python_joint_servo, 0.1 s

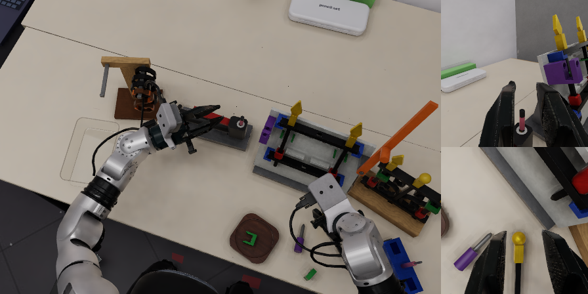R joints -60 -67 34 -16 53 75 24, 318 -172 90, 43 27 -86, 73 -67 15, 32. L joints -40 40 -21 22 -50 -8 -39, 406 88 177, 63 -76 16, -77 -64 -4, 19. Camera 75 -34 922, 34 12 -93, 32 -95 0
right.servo_j([-1.040, -1.173, 0.601, -0.273, 0.920, 1.308, 0.419])
right.gripper.move(0.032)
left.servo_j([-0.707, 0.697, -0.368, 0.381, -0.875, -0.134, -0.676])
left.gripper.move(0.019)

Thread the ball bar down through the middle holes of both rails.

right.servo_j([-1.124, -1.191, 0.829, -0.072, 0.809, 1.301, 0.665])
right.gripper.move(0.033)
